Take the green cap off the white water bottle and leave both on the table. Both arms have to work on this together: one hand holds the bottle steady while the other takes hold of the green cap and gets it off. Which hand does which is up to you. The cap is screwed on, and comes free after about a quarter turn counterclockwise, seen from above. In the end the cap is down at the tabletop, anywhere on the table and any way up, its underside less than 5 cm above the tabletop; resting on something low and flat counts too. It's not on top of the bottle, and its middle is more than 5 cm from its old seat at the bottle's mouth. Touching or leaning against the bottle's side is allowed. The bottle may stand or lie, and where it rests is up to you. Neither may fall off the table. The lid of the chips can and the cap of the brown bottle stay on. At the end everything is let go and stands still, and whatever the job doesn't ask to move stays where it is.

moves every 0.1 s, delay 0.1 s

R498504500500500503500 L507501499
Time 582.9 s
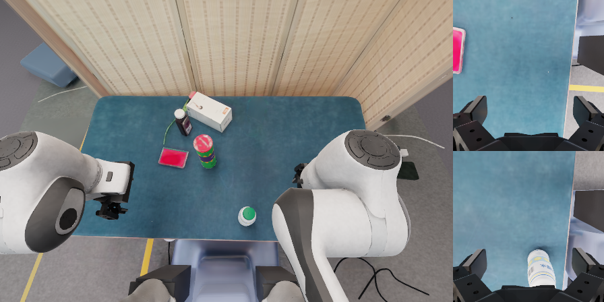C566 R549647277501600498503498400085e549560160 L422645280500600500500500400085e424560161

R497507499499499506500 L514502498
R494517498498498513500 L533504496
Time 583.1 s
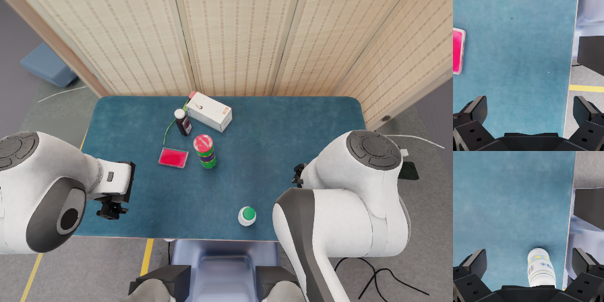C566 R548648277497600498503498400085e550559161 L425646279500600500500500400085e424560161

R491523498498498518500 L546505494
R489528498498498521500 L556506493
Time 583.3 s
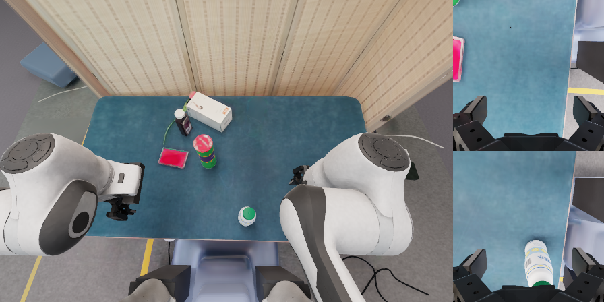C566 R546652276484599496505497400085e552559162 L434647278500600500499500400085e423560161

R488528497498497521500 L555507493
R487527498498497522500 L555507494
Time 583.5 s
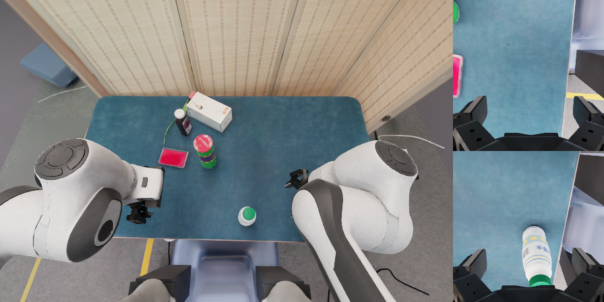C566 R544657275472596495507496400085e554558165 L443647277500600500499500400085e423560160

R488527498498498522500 L555508494
R488527498498498522500 L556507495
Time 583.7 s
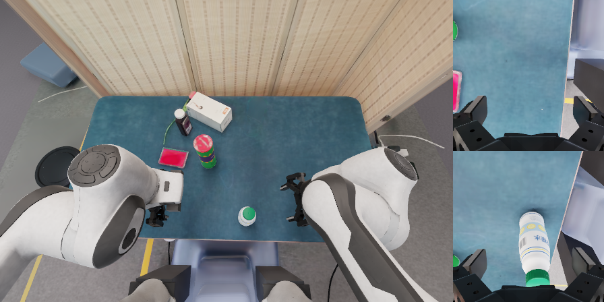C566 R541664274454588492509496401085e558556172 L458649274500600501499501400085e423559162

R488527498498497522500 L555506495
R488527499498497522500 L556506495
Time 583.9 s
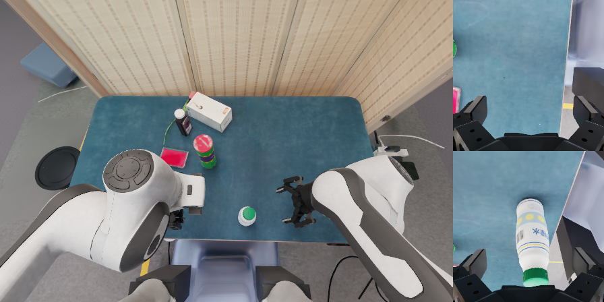C566 R539668273443582491511496401085e560555178 L466650273500600501499501400085e424559164

R489527499497497522500 L556507494
R489526500497498521500 L556507494
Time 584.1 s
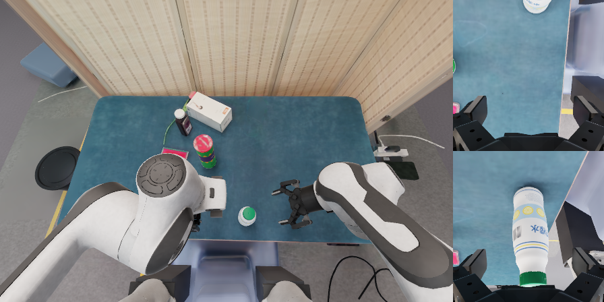C566 R536674272431571488514497401085e561553189 L478652272500600501499501400085e425557168

R490526500498498521500 L555507494
R491524500498498520500 L550506495
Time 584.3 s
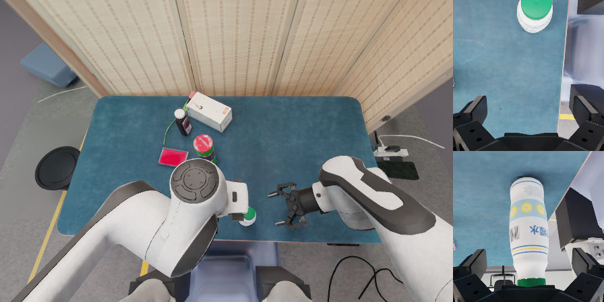C566 R534680272421560486516497401085e559554204 L490653270500600501499501400085e427556173

R492521500498498518500 L544505496
R494516501499498513500 L533504498
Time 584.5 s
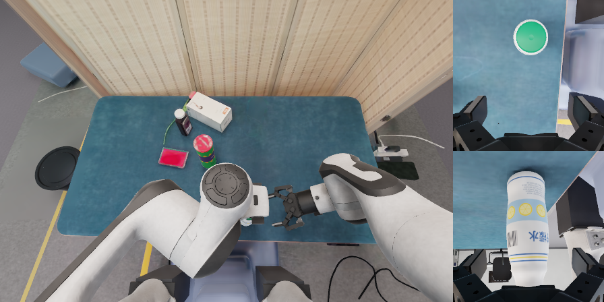C566 R531685271413547484517498402085e555556219 L500654268500600500499500400085e430554178

R495512501500499511500 L527503498
R497506501500499507500 L517502499
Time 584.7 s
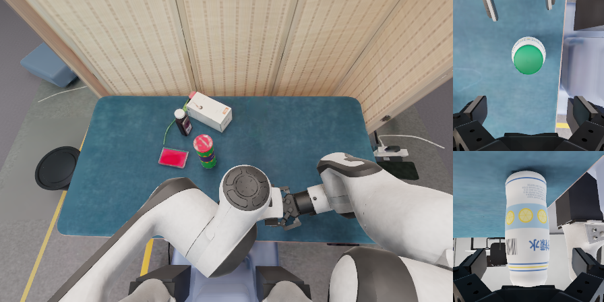C566 R530688271409538482519500402085e552561232 L508655267500600500500500400085e432554182

R499505501499499504500 L511502500
R499501501 L503501501
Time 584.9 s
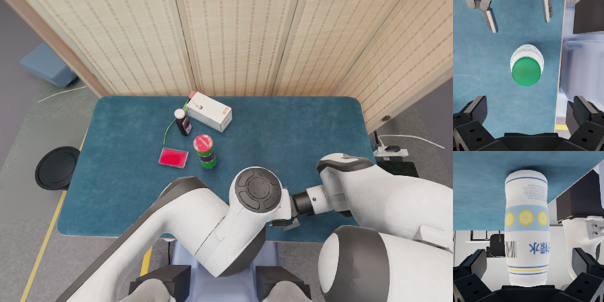C566 R530690271408535482520500402085e551563235 L510655267500600500500500400085e433554184

hold
hold
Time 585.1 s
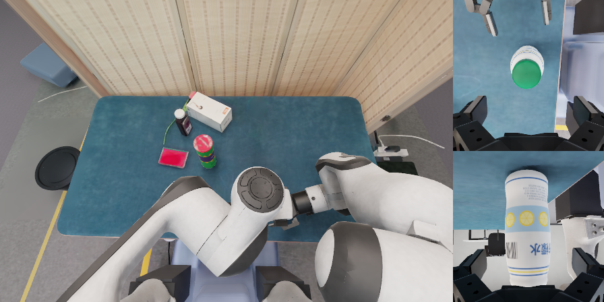C566 R529690271408535481520500402085e551564236 L511656267500600500500500400085e433553184

hold
hold
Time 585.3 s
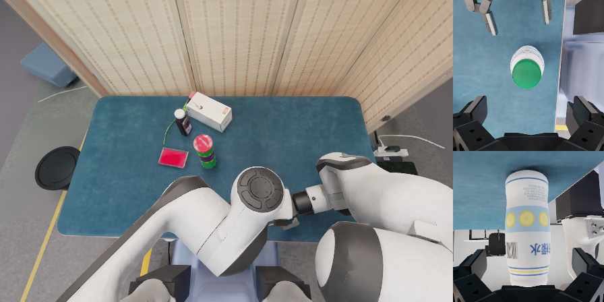C566 R529690271408534481520500402085e551564236 L511656267500600500500500400085e433553184

hold
R493502499 L502503501500500500480
R487505498 L503506501500500500480
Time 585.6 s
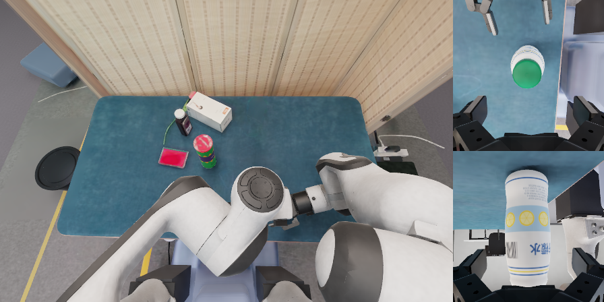C566 R529690271408534481520499402085e551564236 L511656267500600500500500400082e433553185

R473511495 L507513502500500500482
R464515493 L508517503500500500491
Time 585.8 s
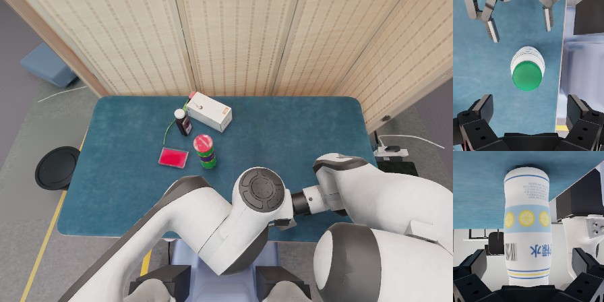C566 R526691270408534481520499402085e550564236 L512657267500600500500500400069e434553186

R465514493 L508516503
R474511496 L505512503
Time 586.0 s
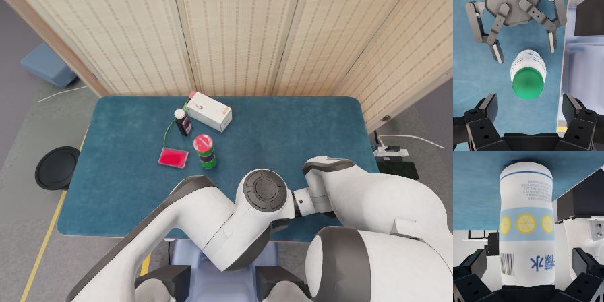C566 R518693269408534481520499402085e548564237 L513661268500600500500500400064e435553189

R487507499 L503506501
R492505499 L503504500
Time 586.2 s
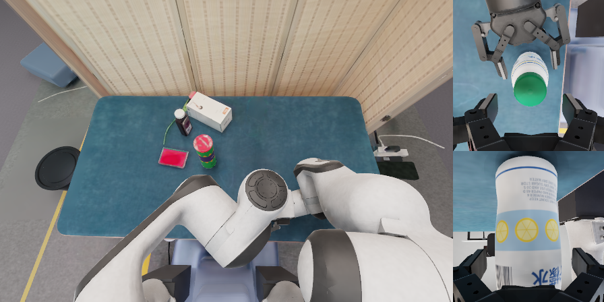C566 R512695268408534481520499402085e546564237 L514663268500600500500500400064e436553191

R496503500 L501502501
R498502501
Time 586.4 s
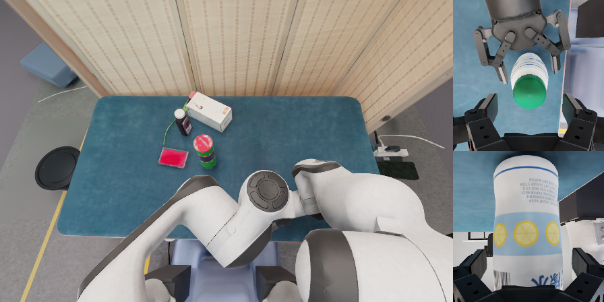C566 R511696268408534481520500402085e546564237 L515664268500600500500500400064e436553192

hold
hold
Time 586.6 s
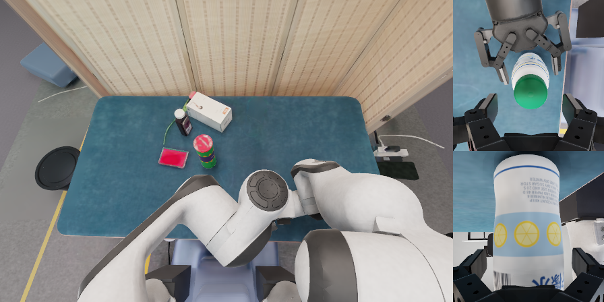C566 R511696268408534481520500402085e545564237 L515664268500600500500500400064e436553192

hold
hold
R500501500500500500460 L501506500
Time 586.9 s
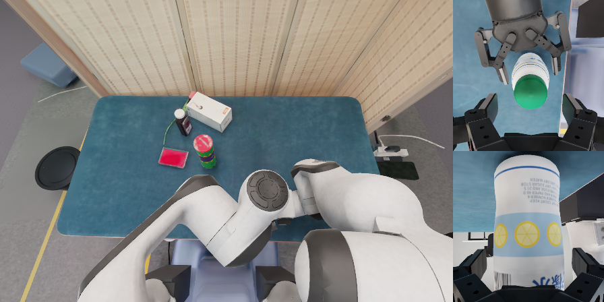C566 R511696268408534481520500402085e545564238 L515664268500600500500500400064e436553192

R500500500500500500460 L500512500
R500500500500500500460 L500518499
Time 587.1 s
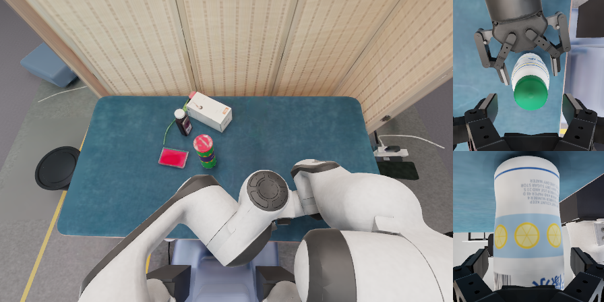C566 R511696268408534481520500402077e545564238 L515665268500600500499500400064e436553193

R500500500500500500460 L499520500
R500500500500500500460 L500514500
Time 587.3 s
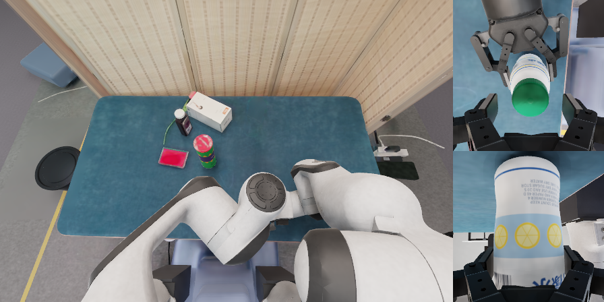C566 R511696268408534481520500402063e545564238 L515669268500600500499500400064e437553195

R500500500500500500460 L500509501
R500500500500500500460 L500503501
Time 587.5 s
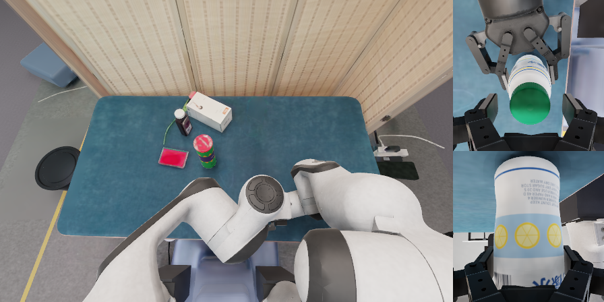C566 R511696268408534481520500402063e545564238 L515672268500600500499500400064e437553197

R500500500500500500460
hold
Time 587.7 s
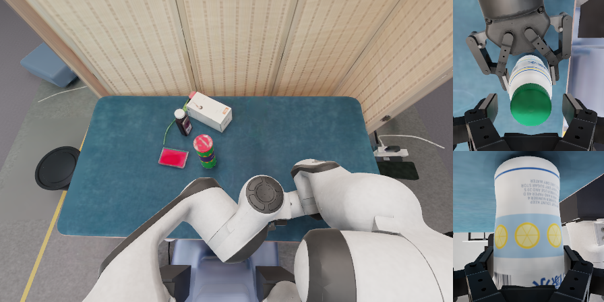C566 R511696268408534481520500402063e545564238 L515672268500600500499500400064e437553198

hold
hold
L499500500500500500460
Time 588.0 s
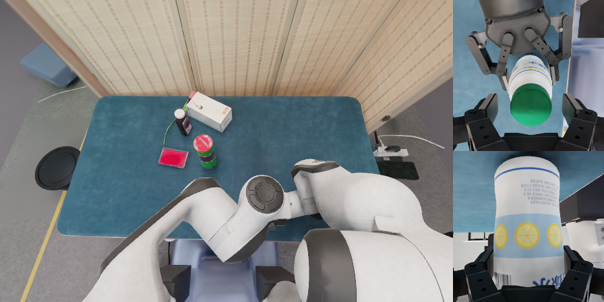C566 R511696268408534481520500402063e545564238 L515672268500600500500500400064e437553198

L499500499500500500460
L499500499500500500460
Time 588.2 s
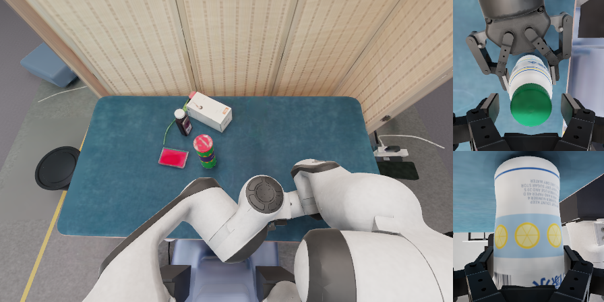C566 R511696268408534481520500402063e545564238 L515672268500600500500500400053e437553198

L499500499500500500460
L499499500500492500460
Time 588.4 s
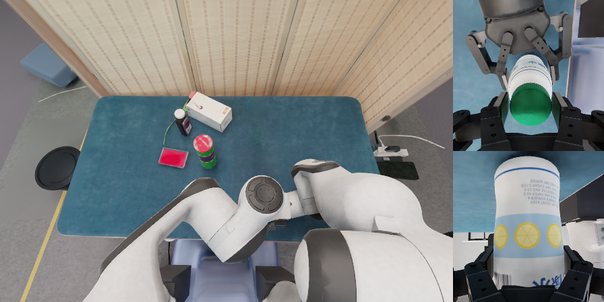C566 R511696268408534481520500402063e545564238 L515672268500600500500500400038e437553197

L500500500500484500462
L500500500500470500462
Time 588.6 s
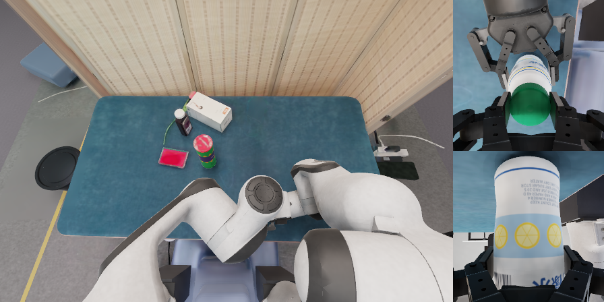C566 R511696268408534481520500402063e545564238 L515672268500600500508500400038e437553197

L500500500500458500462
L500500499500453500490
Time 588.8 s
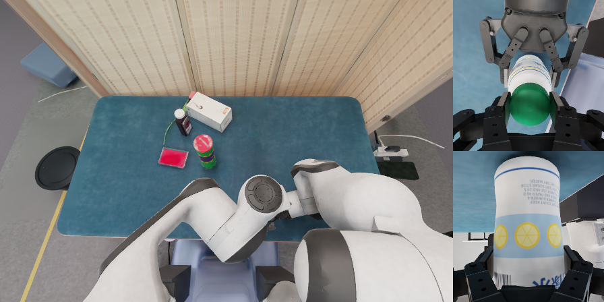C566 R511696268408534481520500402063e545564238 L515672268500600500535500406038e438553197

L500500499500451500490
L500500499500451500490
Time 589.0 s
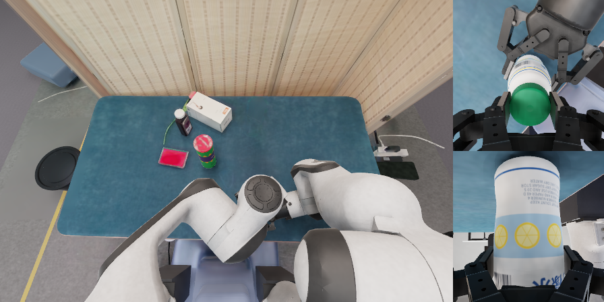C566 R511696268408534481520500402063e545564238 L515672268501600500574500432038e438553197

L500500499500451501490
L501499499500452501490
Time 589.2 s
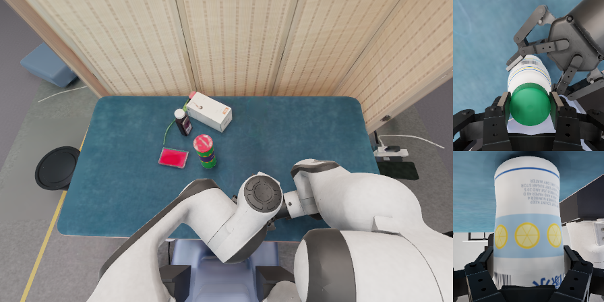C566 R511696268408534481520500402063e545564238 L515672268500600500590500456038e438553196

L501499498500453500490
L501497498500459500490
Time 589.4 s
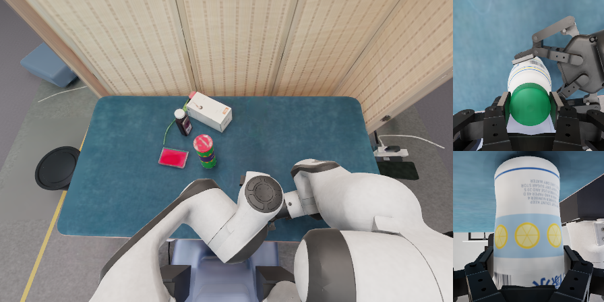C566 R511696268408534481520500402063e545564238 L515672268500600500600500491038e439553195

L501498498500465500490
L501498498499474500490
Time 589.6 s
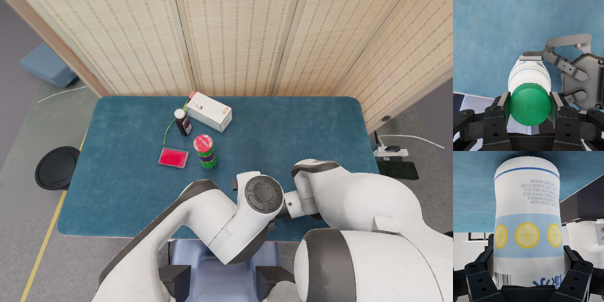C566 R512696268408534481520500402063e545564238 L515671269500600501598500521038e439554194

L501497498499482500490
L501491498500491500490
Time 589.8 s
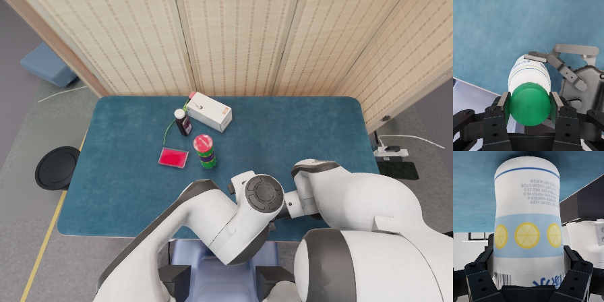C566 R512696268408534481520500402063e545564238 L515671269500600500591500541038e439554193

L501484499
L501479499
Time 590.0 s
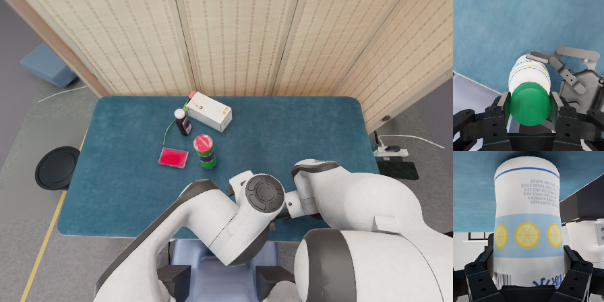C566 R512696268408534481520500402063e545564238 L515669269500600501591500542038e439554192

L500478499
L500484498
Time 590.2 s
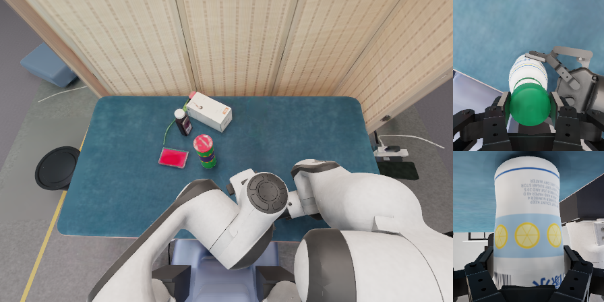C566 R512696268408534481520500402063e545564238 L515663269500600501591500543038e439554188

L500488498
L500495498
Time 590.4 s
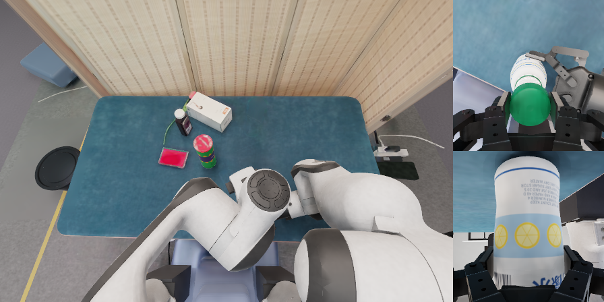C566 R511696268408534481520500402063e545564238 L515661268500600501591500542038e439554187

L500498499
hold
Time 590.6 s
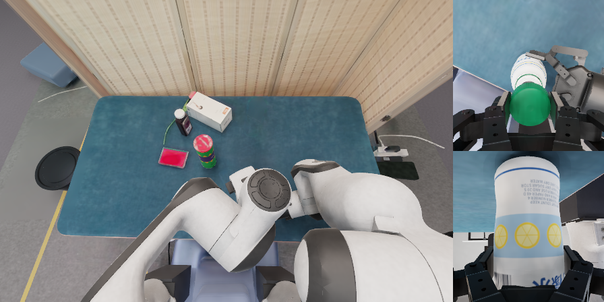C566 R511696268408534481520500402063e545564238 L515660269500600501591500543038e439554186

hold
hold
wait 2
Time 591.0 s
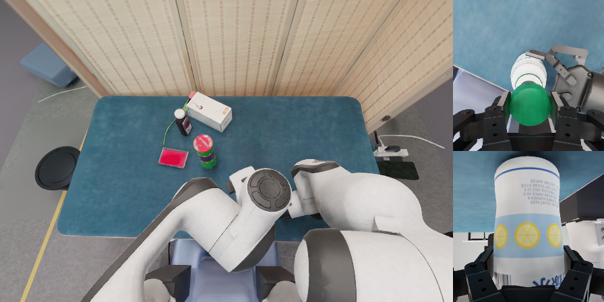C566 R511696268408534481520500402063e545564238 L515661268500600501591500542038e439554186

hold
hold
R500500500500500500522 L493500504
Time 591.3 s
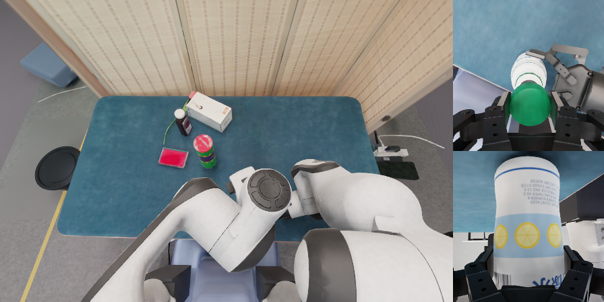C566 R511696268408534481520500402063e545564238 L515661268500600501591500542038e439554186

R500500500500500500522 L486499507
R500500500500500500522 L467499516
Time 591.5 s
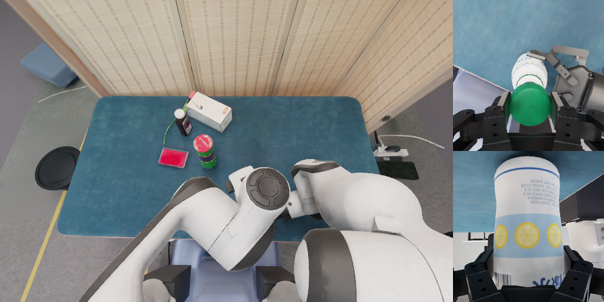C566 R511696268408534481520500402066e545564238 L514661269500600500591500542038e438554186

R500500501500500501516 L455498522
R506497502500500501507 L446501527
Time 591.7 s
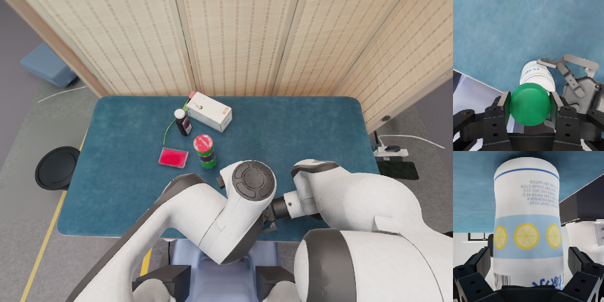C566 R511696268408534481520499402081e545564238 L506660273500600500591500542038e438554185

R513495504 L447505527
R530489507 L455523523
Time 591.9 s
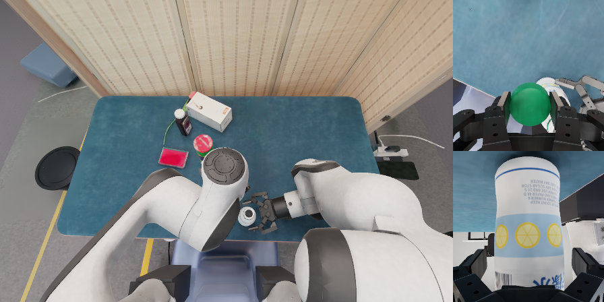C566 R513696268408534481520500402085e546564238 L492661280500600500590500543038e437554184

R541484509 L462538520
R543482510 L481556511
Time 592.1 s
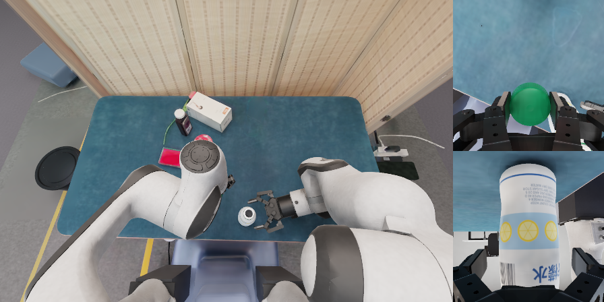C566 R519694270408534481520500402085e548564237 L486666284500600500590500543038e436554187

R536485507 L492560506
R521491504 L500558502
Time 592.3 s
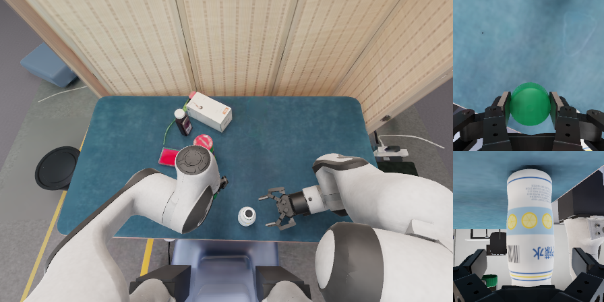C566 R530689272408534482519500402085e552564236 L482681285500600499591500542038e436553199

R513494503 L500555502
R506498501 L499549504
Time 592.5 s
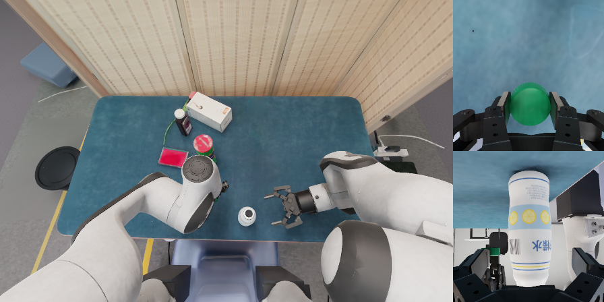C566 R533688272408534481520500402085e553564236 L482693285500600500591500542038e435554210

R503499500 L500545503
L500536503
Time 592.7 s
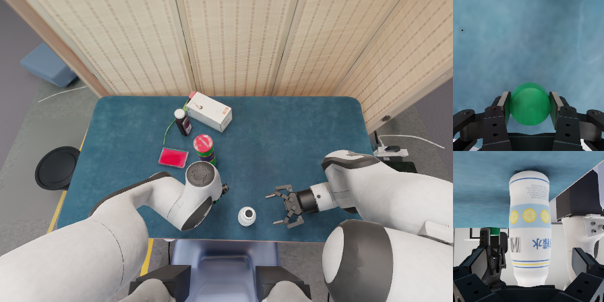C566 R533688273408534481520500402085e553564236 L482701285500600499591500542038e434556219

L500531503
L502523503
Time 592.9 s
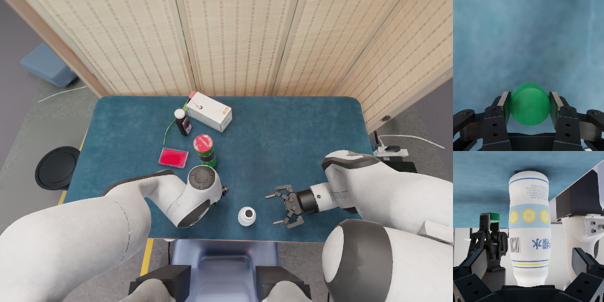C566 R533688273408534481520500402085e553564236 L482710286500600500591500542038e432560230

L501519502
L501511502
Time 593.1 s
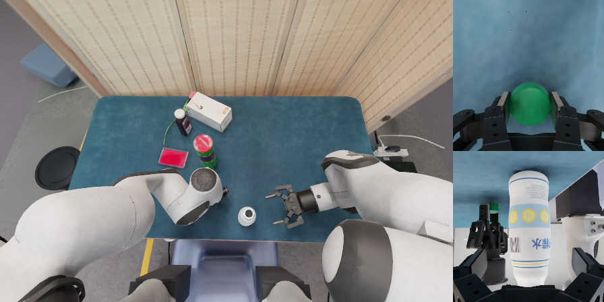C566 R533688272408534481520500402085e553564236 L482713286500600500591500542038e433562234

L501507501
L501502501
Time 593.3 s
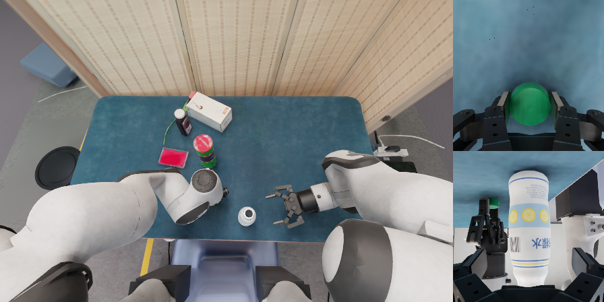C566 R533688272408534481520500402085e553564236 L482716286500600500591500542038e433563236

hold
hold
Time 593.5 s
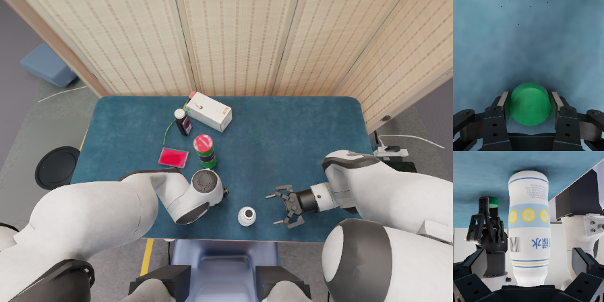C566 R533688272408534481520500402085e553564237 L482716286499600500591500542038e433563237

hold
L501499501500500500534
